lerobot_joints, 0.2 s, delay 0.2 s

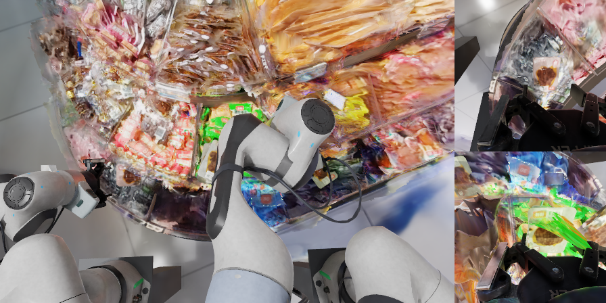R joints -49 -57 91 -157 94 122 -49, 344 -84 962, 12 22 -97, -34 92 17, 81. L joints -67 -63 133 -156 120 152 48, 303 366 814, 25 -23 -94, 97 0 26, 78. Camera 78 9 1852, 28 -1 -96, -4 -100 0
{"right_j1.pos": -48.5, "right_j2.pos": -57.0, "right_j3.pos": 90.6, "right_j4.pos": -156.6, "right_j5.pos": 93.7, "right_j6.pos": 121.7, "right_j7.pos": -49.4, "right_grip.pos": 92, "left_j1.pos": -67.2, "left_j2.pos": -63.0, "left_j3.pos": 133.0, "left_j4.pos": -155.9, "left_j5.pos": 119.7, "left_j6.pos": 151.7, "left_j7.pos": 48.0, "left_grip.pos": 89}

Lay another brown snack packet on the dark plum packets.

{"right_j1.pos": -49.7, "right_j2.pos": -57.0, "right_j3.pos": 91.4, "right_j4.pos": -155.6, "right_j5.pos": 94.8, "right_j6.pos": 121.7, "right_j7.pos": -49.7, "right_grip.pos": 92, "left_j1.pos": -67.2, "left_j2.pos": -63.0, "left_j3.pos": 133.0, "left_j4.pos": -155.9, "left_j5.pos": 119.7, "left_j6.pos": 151.7, "left_j7.pos": 48.0, "left_grip.pos": 89}
